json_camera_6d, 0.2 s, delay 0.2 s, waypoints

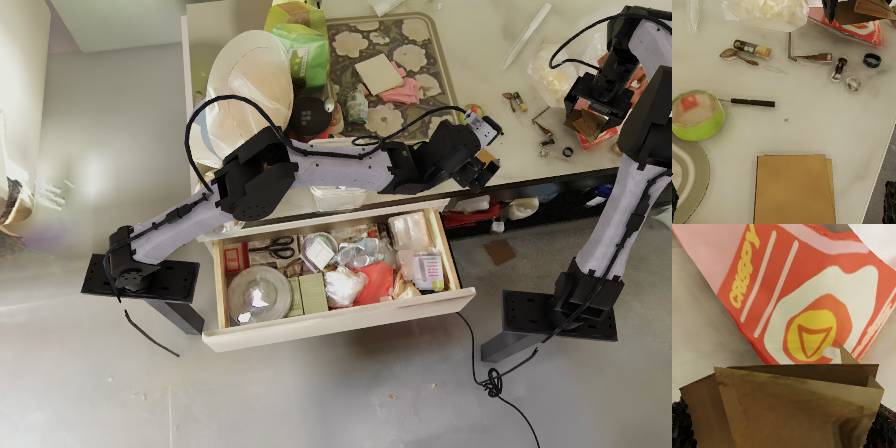R 539 -223 1049, 5 47 88, 81 50 -31, 73. L 280 -151 970, 67 -35 65, 64 71 -29, 94. Camera 1340, 2 -41 -91
{"right": {"position": [0.539, -0.223, 1.049], "rotation": [0.581, -0.729, 0.361, 0.812, 0.495, -0.307], "gripper": 0.073}, "left": {"position": [0.280, -0.151, 0.970], "rotation": [0.361, -0.616, -0.700, 0.644, 0.708, -0.290], "gripper": 0.094}}

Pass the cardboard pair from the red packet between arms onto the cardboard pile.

{"right": {"position": [0.441, -0.217, 1.001], "rotation": [0.668, -0.633, 0.390, 0.744, 0.584, -0.325], "gripper": 0.066}, "left": {"position": [0.280, -0.152, 0.969], "rotation": [0.364, -0.618, -0.697, 0.642, 0.708, -0.293], "gripper": 0.094}}
